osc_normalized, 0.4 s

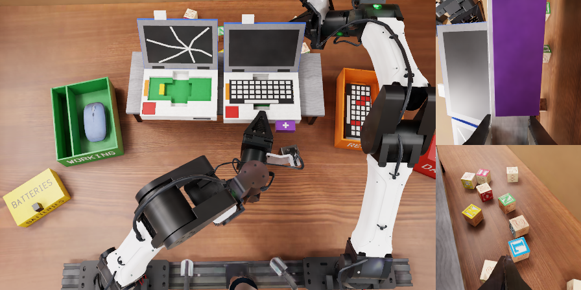R 573 -148 147, 36 79 -49, 90 -42 -3, 0. L 347 -68 103, 97 -25 -7, -7 2 -100, 25. Camera 24 27 902, 31 1 -95, -2 -100 -2

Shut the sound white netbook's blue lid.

[-0.243, 0.019, 0.159, 0.002, -0.002, -0.001, 1.00, 0.000, 0.000, 0.000, 0.000, 0.000, 0.000, 1.00]
